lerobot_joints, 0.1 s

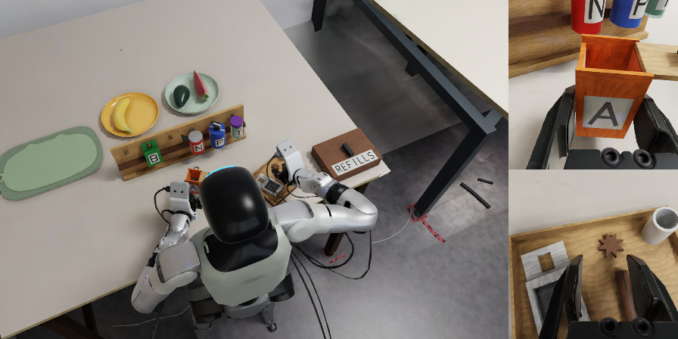R joints 17 -69 6 -25 70 24 -10, 268 -232 39, 77 17 -62, 20 -98 -2, 35. L joints -1 35 -35 -23 -30 12 11, 301 30 65, 83 -52 -18, -53 -85 0, 42. Camera -331 101 1104, 49 -21 -84, -38 -93 1
{"right_j1.pos": 17.5, "right_j2.pos": -68.8, "right_j3.pos": 6.2, "right_j4.pos": -25.1, "right_j5.pos": 70.3, "right_j6.pos": 23.9, "right_j7.pos": -9.5, "right_grip.pos": 43, "left_j1.pos": -1.4, "left_j2.pos": 35.5, "left_j3.pos": -34.6, "left_j4.pos": -22.8, "left_j5.pos": -29.9, "left_j6.pos": 11.6, "left_j7.pos": 11.2, "left_grip.pos": 51}

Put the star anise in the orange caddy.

{"right_j1.pos": 18.3, "right_j2.pos": -68.5, "right_j3.pos": 5.9, "right_j4.pos": -24.7, "right_j5.pos": 70.2, "right_j6.pos": 23.4, "right_j7.pos": -10.3, "right_grip.pos": 44, "left_j1.pos": -1.4, "left_j2.pos": 35.5, "left_j3.pos": -34.6, "left_j4.pos": -22.8, "left_j5.pos": -29.9, "left_j6.pos": 11.6, "left_j7.pos": 11.2, "left_grip.pos": 0}
